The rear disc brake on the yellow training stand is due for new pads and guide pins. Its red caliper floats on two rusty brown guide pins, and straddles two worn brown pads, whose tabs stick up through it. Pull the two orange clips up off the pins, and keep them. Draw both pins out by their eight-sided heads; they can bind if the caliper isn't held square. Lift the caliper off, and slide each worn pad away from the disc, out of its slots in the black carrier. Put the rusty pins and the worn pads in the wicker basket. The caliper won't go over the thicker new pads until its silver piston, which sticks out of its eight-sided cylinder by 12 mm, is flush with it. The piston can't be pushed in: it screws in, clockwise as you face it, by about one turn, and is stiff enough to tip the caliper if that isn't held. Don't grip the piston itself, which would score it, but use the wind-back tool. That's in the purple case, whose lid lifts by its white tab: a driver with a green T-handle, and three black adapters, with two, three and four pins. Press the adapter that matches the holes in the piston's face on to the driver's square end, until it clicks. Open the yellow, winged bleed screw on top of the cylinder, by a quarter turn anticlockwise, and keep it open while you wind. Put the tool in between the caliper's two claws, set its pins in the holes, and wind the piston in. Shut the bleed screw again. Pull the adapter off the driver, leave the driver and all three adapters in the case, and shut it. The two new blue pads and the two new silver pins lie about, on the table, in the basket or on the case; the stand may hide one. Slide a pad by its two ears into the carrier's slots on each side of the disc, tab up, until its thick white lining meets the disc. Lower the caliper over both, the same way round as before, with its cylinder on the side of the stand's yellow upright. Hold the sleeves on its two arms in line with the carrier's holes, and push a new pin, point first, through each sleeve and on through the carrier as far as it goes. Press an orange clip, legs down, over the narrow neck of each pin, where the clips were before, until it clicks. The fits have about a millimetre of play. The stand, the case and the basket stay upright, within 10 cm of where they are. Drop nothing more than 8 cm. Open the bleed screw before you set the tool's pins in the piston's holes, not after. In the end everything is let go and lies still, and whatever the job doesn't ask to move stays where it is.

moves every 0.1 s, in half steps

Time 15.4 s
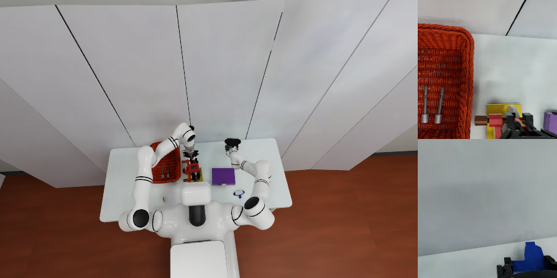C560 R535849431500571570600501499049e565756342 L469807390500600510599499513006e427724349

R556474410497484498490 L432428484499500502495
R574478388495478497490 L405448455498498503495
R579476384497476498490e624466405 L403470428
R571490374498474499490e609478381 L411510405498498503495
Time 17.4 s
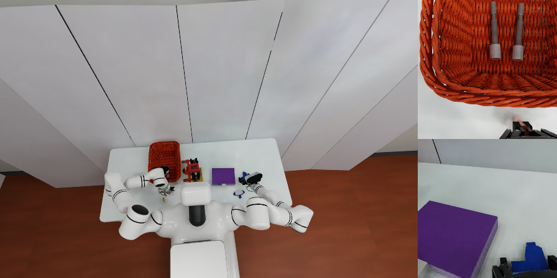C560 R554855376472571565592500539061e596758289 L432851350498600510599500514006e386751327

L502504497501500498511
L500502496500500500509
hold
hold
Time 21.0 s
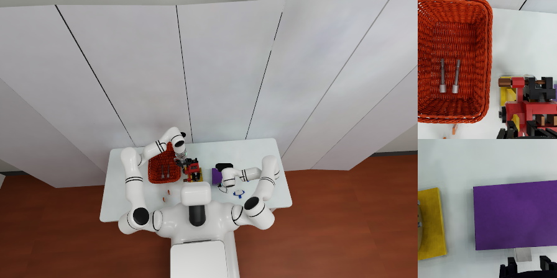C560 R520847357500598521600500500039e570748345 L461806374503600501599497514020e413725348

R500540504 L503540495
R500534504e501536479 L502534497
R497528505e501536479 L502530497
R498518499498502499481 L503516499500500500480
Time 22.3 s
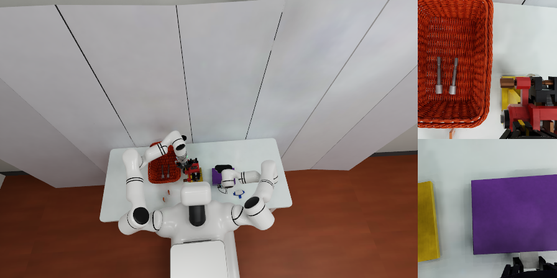C560 R520854358501598520600499501024e569754342 L461812374503600501599497514006e413729348

R500480504 L500500500498486499496
R500462507 L500500500498472499496
R501444517 L502500501498442499496
R502434523 L500500500497420501496
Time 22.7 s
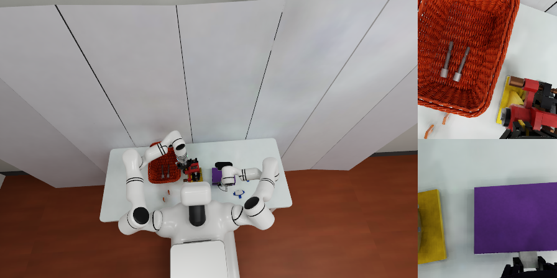C560 R520847359500598520600500501024e570750344 L461812373503600501592497538006e413730348

R502432534 L500500500497412501496
R504434540e509458512 L502502501498408499496
R503438549e507460511 L502502501498408499496
R503446552 L500500500497408498496
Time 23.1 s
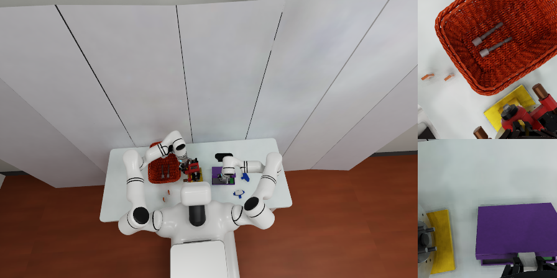C560 R519833368500598520600500501024e571741347 L461812373503600501538498592006e413731348

R504458550 L500500500497412498496
R503468544 L502500501497414501496
R503484525502500501514 L502502501497438501496
R503494511502500501509 L502500501500462500496
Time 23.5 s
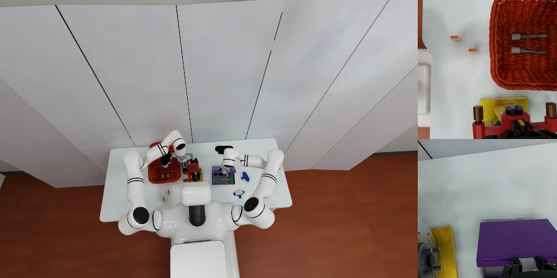C560 R520827375500598521600500501030e571736349 L461812373502600500485500599006e413732347

R504500498500500500505 L502500501500482500516
L502500501500496500516
L499500502500500500513
L499500502
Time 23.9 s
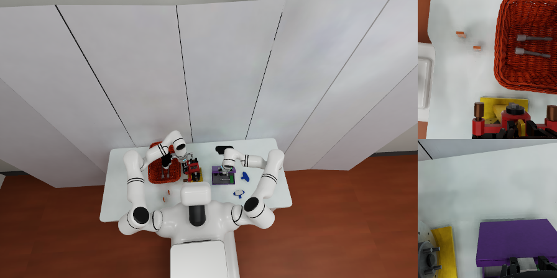C560 R520827375500598521600500501033e571736349 L461812373503600500481500598020e413732347

hold
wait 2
R499506490
R500510481
R499518464503500499500
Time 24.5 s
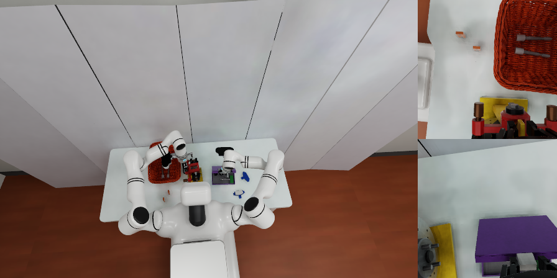C560 R520828372500598522600500500033e571737348 L461812373503600501481500598020e413732347

R500524455
R497522458503498499500
R498516473
R497508486
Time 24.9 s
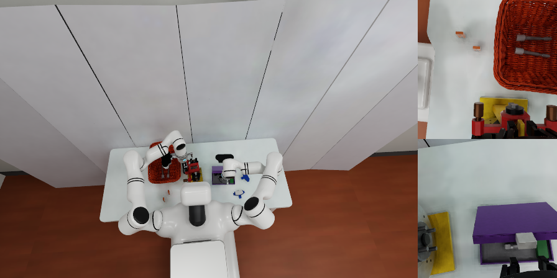C560 R520832366501597524600499501033e571741347 L461812373503600501481500598020e413732347

R499502494
hold
hold
R498500499502500501481 L500484500
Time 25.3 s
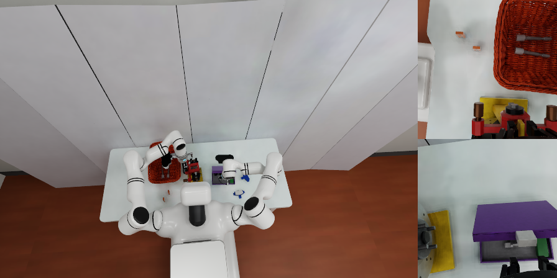C560 R520832365500597524600499501030e571741347 L461812373502600500481500598020e413732347

R498500499502500501481 L500470500
R500502500500498500488 L499466502501504498512
L500470500501510498512
R501496517500500500494 L499480497503534495508
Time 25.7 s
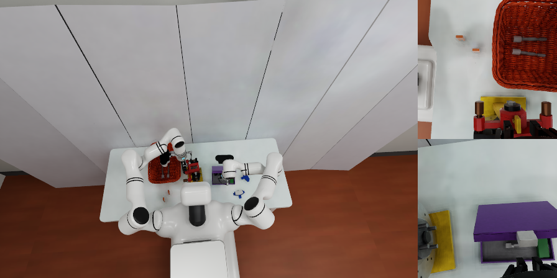C560 R520832366500597524600500501014e571741347 L461806373504600501489500599031e412730347

R501492533500500500494 L500488496505558491500
R499478556497500501500 L494494491508574491500
R497468562494500501500 L495494490511584490500
R498466572494502501500 L493496489514586490500
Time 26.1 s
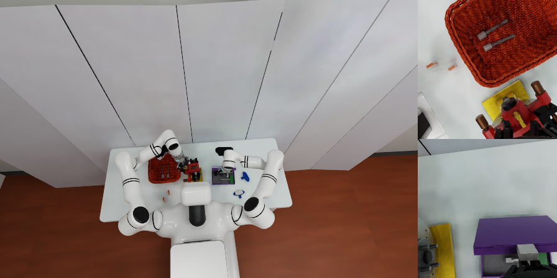C560 R520828375500598520600499502008e570737349 L461805371512599503546492589032e405730345

R499470570494502501500 L493496489515586491500
R498478572494502501500 L491498485517586492500
R497486573493500500500 L490498482517586492500
R492496573493500500500 L487502475519584493500
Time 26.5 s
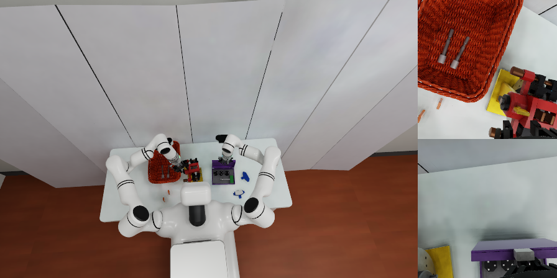C560 R521825390501599514600499501008e565733352 L460804368520598505590479539032e396732341

R489504571492500502500 L486504473521584492500
R490508555494500501500 L486508470523584493500
R491508541496502502500 L483510471523584493500
R490506520 L486512473526584492500
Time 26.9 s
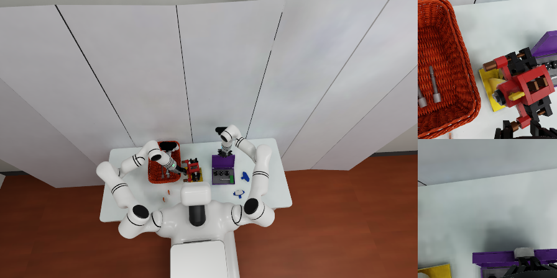C560 R520826400500599510600500501008e557734354 L457806363529595506592474472032e387736334

R493502507 L489514477526582492500
R494500501 L491514480528582494500
L492510483530580493500
R496498502 L493510484532580494500
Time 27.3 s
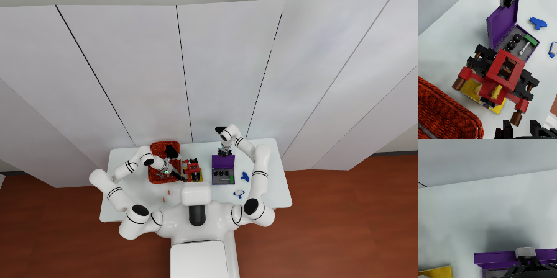C560 R520826401500599510600500501008e556734355 L456808359537593507561481423032e380739328

L494510487532578494500
L497508489528560494500
L498508492520544494500
L503514495511524497500
